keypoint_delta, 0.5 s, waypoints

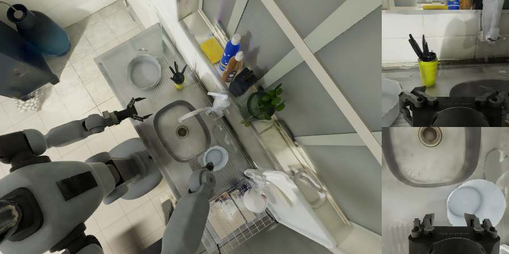R 79 897 -125, 14 99 7, 88 -16 45, 60. L -235 914 218, 88 25 40, 41 0 -91, 102. Camera 1042, 1 99 10, 100 -1 0

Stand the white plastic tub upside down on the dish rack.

R502579505524497511482503488
